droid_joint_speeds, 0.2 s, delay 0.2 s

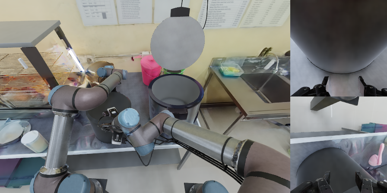R joints 134 -91 120 -151 -81 44, 282 205 241, 28 47 -84, -12 88 45, 54. L joints 82 -39 55 -71 -100 -16, 641 304 60, -59 -10 -80, -19 98 2, 60. Camera -85 -9 916, 69 3 -72, 4 -100 0

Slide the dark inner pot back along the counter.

[-0.01, -0.01, 0.00, 0.01, 0.00, -0.01, 0.38, 0.00, 0.00, 0.00, 0.00, 0.00, 0.00, 0.31]
